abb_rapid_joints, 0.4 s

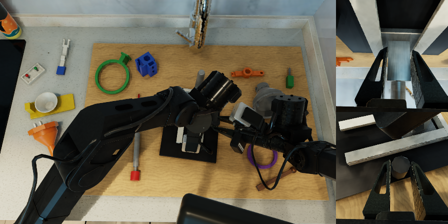R joints 26 123 -84 -12 36 -45, 439 -9 46, 18 84 -51, 98 -20 3, 22. L joints -40 129 -114 30 37 147, 476 67 52, 51 8 -85, -15 99 0, 24. Camera 194 62 706, 34 10 -93, 27 -96 0
T_ROB_R: MoveAbsJ [26.0,123.2,-83.8,-12.0,36.4,-45.2], vmax, fine, tool0;
T_ROB_R: g_MoveTo 21.6;
T_ROB_L: MoveAbsJ [-40.4,128.6,-114.1,29.5,36.8,146.5], vmax, fine, tool0;
T_ROB_L: g_MoveTo 23.9;

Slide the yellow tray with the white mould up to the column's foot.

T_ROB_R: MoveAbsJ [26.3,123.1,-83.5,-11.5,37.3,-45.2], vmax, fine, tool0;
T_ROB_R: g_MoveTo 7.2;
T_ROB_L: MoveAbsJ [-39.2,130.7,-119.3,31.7,36.5,148.1], vmax, fine, tool0;
T_ROB_L: g_MoveTo 9.1;
